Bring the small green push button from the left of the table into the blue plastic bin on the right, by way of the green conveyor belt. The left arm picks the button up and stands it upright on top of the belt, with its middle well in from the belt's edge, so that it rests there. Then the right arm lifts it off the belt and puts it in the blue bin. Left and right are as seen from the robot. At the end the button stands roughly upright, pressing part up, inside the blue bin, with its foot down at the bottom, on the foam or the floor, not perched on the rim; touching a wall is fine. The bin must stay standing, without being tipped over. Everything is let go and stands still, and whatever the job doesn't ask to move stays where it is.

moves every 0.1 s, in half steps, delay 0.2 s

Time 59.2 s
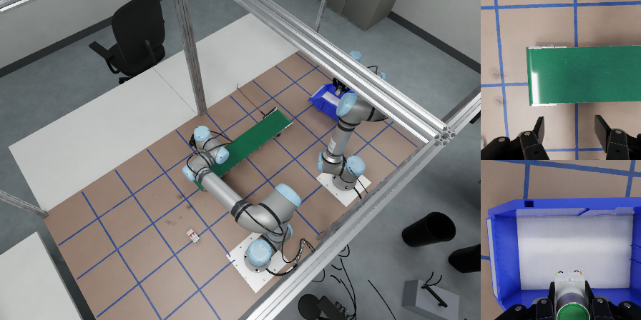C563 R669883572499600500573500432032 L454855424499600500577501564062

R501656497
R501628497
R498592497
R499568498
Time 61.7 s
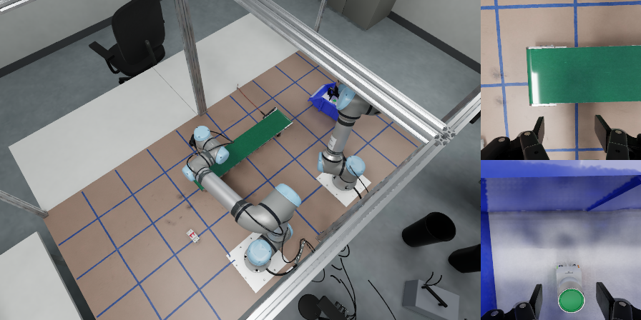C563 R669900571499600499573500432063 L454855424499600500577501564062

R500348500
R501378497
R501406497
R502438499
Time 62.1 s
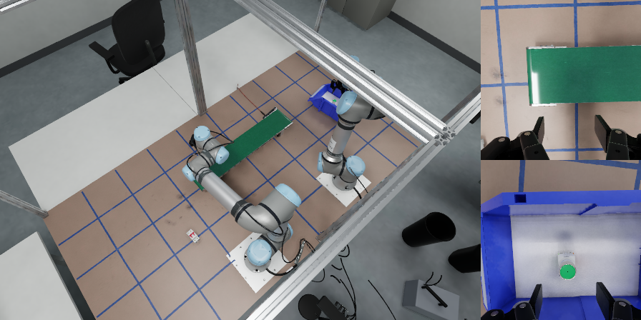C563 R669881572499600499573500432063 L454855424499600500577501564062

R502464499
R503482501
R501492502
hold
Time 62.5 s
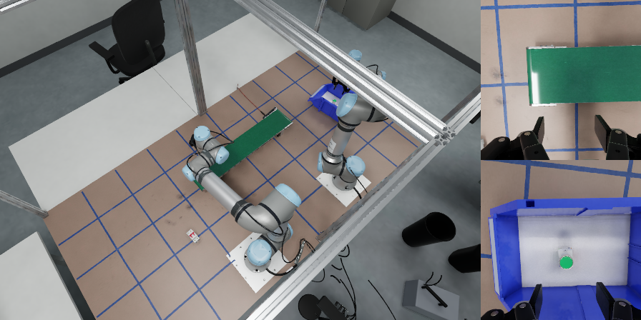C563 R668874571499600499573500432063 L454855424499600500577501564062

hold
hold
hold
hold
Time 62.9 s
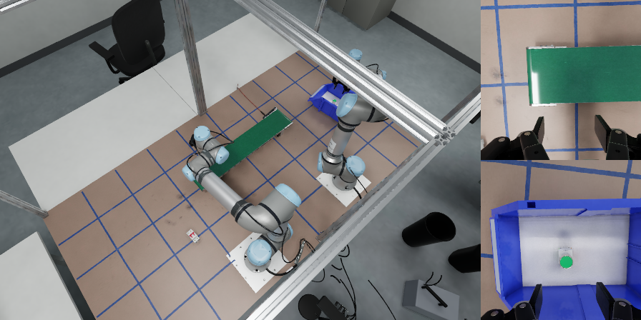C563 R668873571499600500573500432063 L454855424499600500577501564062

hold
hold
hold
hold
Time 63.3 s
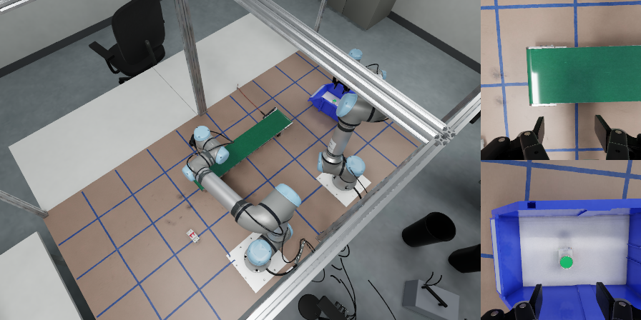C563 R669873572499600499573500432063 L454855424499600500577501564062

hold
hold
hold
hold
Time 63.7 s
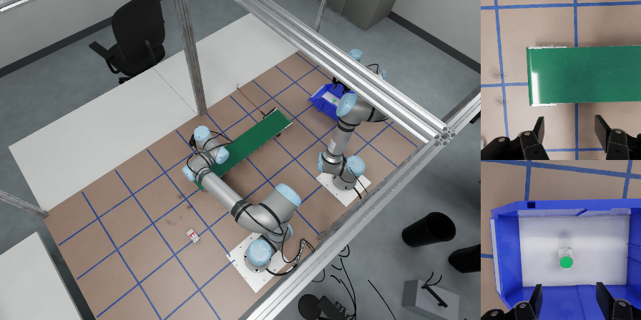C563 R669874572499600499573500432063 L454855424499600500577501564062

hold
hold
hold
hold
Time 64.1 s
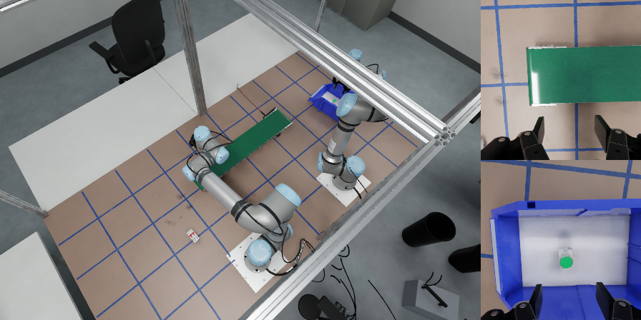C563 R669874572499600499573500432063 L454855424499600500577501564062

done
